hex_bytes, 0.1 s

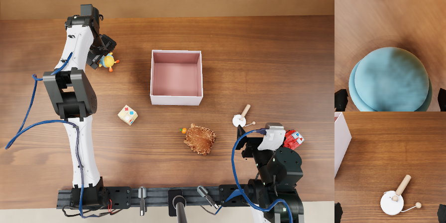R 280 650 150, -1 45 89, 100 4 -1, 92. L -267 761 483, -6 98 17, 60 -10 79, 86. Camera 780, 0 95 30, 100 0 0

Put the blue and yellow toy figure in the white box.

8008008008008008000008008008007F780480111F
